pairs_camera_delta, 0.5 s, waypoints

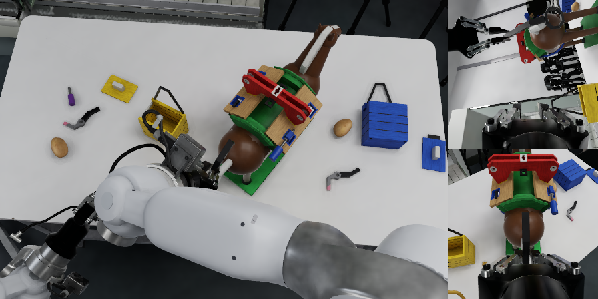R -19 37 867, 34 -10 94, 78 58 -22, 12. L -214 54 909, 63 -77 8, -2 8 100, 27. Camera 1081, 0 -35 -94

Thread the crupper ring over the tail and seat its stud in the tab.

R: position x=+10 y=-21 z=-13 rotation rx=+0.0 ry=+0.1 rz=+0.1 grip=-12 | L: position x=-1 y=-1 z=+0 rotation rx=+0.1 ry=-0.1 rz=+0.2 grip=+1
